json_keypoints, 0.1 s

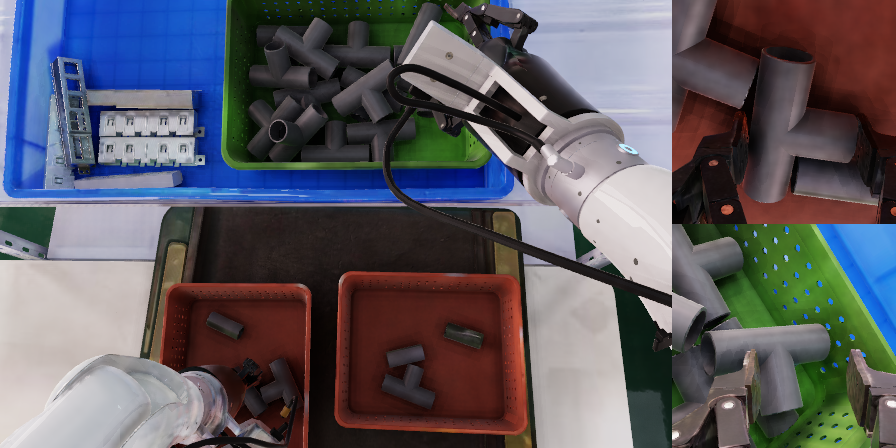R 799 -38 394, 78 35 -52, 63 -48 61, 42. L 412 212 53, 1 0 -100, -78 62 -1, 52. Camera 455 18 896, 26 8 -96, 6 -100 -6
{"right": {"points": [706.3, -80.0, 456.8, 780.1, -22.9, 375.3, 818.8, -52.6, 412.8]}, "left": {"points": [411.0, 211.8, 172.5, 383.9, 234.1, 52.2, 440.6, 189.0, 52.9]}}

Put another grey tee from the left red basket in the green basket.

{"right": {"points": [699.7, -81.2, 462.1, 772.7, -23.6, 380.0, 812.3, -54.6, 417.5]}, "left": {"points": [410.8, 212.5, 172.5, 399.8, 222.0, 52.4, 424.3, 202.7, 52.7]}}
